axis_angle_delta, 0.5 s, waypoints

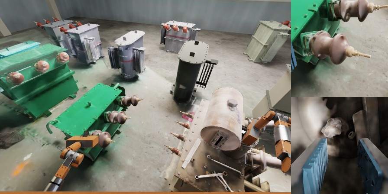R 495 -676 142, 0 0 -100, 73 -68 0, 27. L 522 387 164, 73 0 -69, 1 -100 0, 88. Base. Camera 59 1 969, 73 0 -68, 0 -100 0

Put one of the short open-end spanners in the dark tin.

right position: 0.3 0.4 0.9; rotation: 0.74 -0.68 -0.02 2.5; gripper: 2.6
left position: 0.0 0.1 0.0; rotation: 0.95 -0.10 -0.29 0.1
